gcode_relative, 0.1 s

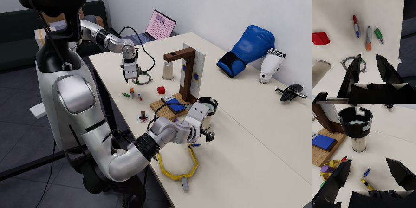R 342 -215 72, 76 30 -58, 39 -92 4, 82. L 260 191 63, 3 6 -100, -94 33 -1, 35. Camera -11 -546 585, 36 67 -65, 88 -48 -1

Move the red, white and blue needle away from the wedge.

T2 G91 G1 X0.2 Y0.3 Z0.4 A0.0 B0.0 C0.0 S36.5
